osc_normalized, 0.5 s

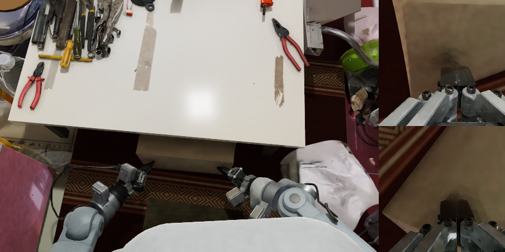R 300 -82 -169, 50 60 -63, 47 42 78, 0. L 329 135 -170, 65 -59 -48, -52 -80 28, 0. Camera 104 25 901, 31 -2 -95, -5 -100 0

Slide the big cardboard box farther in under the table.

[0.305, -0.043, -0.010, -0.032, -0.173, -0.015, 1.00, 0.309, -0.045, -0.012, -0.015, -0.191, 0.023, 1.00]
